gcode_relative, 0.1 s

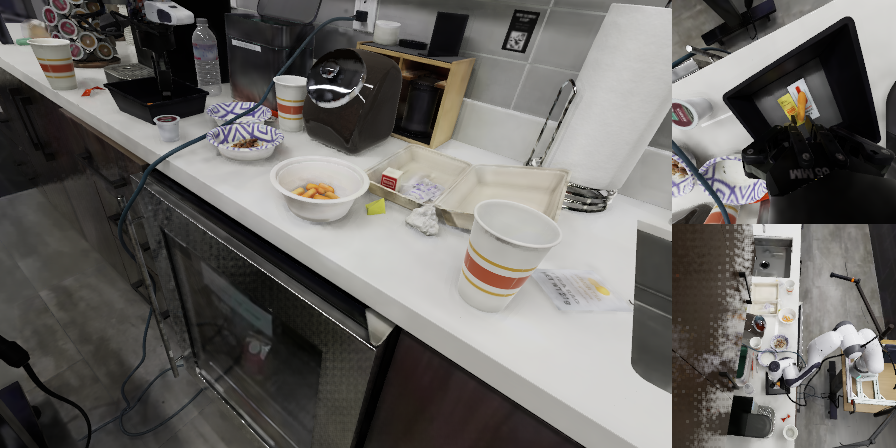R 617 171 32, 0 1 -100, 38 92 1, 23. Camera 207 -687 304, 66 48 -58, 64 -76 10

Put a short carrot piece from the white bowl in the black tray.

G91 G1 X0.0 Y0.0 Z0.0 A0.0 B0.0 C0.0 S22.7
